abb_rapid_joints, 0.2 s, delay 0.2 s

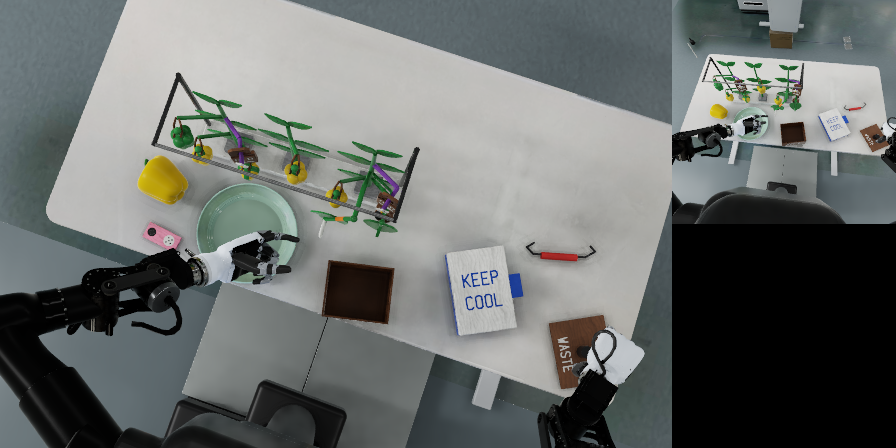R joints 66 -59 -21 79 -71 -7 -31, 402 -480 57, 7 16 -98, 90 -43 0, 69, tips -27 104 191, -29 190 206, -38 125 157, -59 130 148, -79 136 140. L joints -45 51 -10 -106 -11 12 4, 370 109 184, 29 -95 14, 57 5 -82, 93, tips 8 88 194, 4 212 193, 23 127 151, 45 133 146, 66 138 140. Camera 279 -9 1560, 12 5 -99, 35 -94 0
T_ROB_R: MoveAbsJ [65.9,-59.2,-20.8,79.3,-71.5,-6.9,-30.6], vmax, fine, tool0;
T_ROB_R: g_MoveTo 68.5;
T_ROB_R: Set_thumb [-27.4,104.0,190.5];
T_ROB_R: Set_index [-28.7,189.8,205.5];
T_ROB_R: Set_middle [-38.2,124.8,157.0];
T_ROB_R: Set_ring [-58.6,130.3,148.2];
T_ROB_R: Set_little [-78.9,136.2,139.9];
T_ROB_L: MoveAbsJ [-44.7,51.5,-10.1,-105.6,-11.3,12.0,3.6], vmax, fine, tool0;
T_ROB_L: g_MoveTo 93.0;
T_ROB_L: Set_thumb [7.6,87.5,193.5];
T_ROB_L: Set_index [4.4,211.9,192.8];
T_ROB_L: Set_middle [22.9,127.2,150.7];
T_ROB_L: Set_ring [44.6,133.0,145.6];
T_ROB_L: Set_little [65.9,137.7,140.3];

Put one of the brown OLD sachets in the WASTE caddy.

T_ROB_R: g_MoveTo 75.0;
T_ROB_R: Set_thumb [-27.3,104.9,190.3];
T_ROB_R: Set_index [-28.8,189.5,205.6];
T_ROB_L: MoveAbsJ [-43.1,50.6,-12.0,-107.2,-14.3,13.3,6.4], vmax, fine, tool0;
